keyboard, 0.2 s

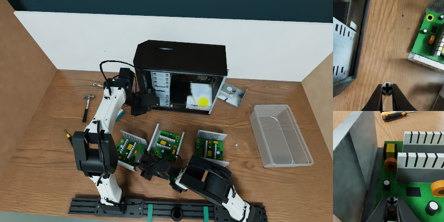R -147 840 191, -89 33 32, 34 1 94, 10. L -85 691 407, 49 86 14, 6 13 -99, 10. Camera 870, 0 87 50, 100 0 0

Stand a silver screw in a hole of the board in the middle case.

R> r1 x5 L> x6
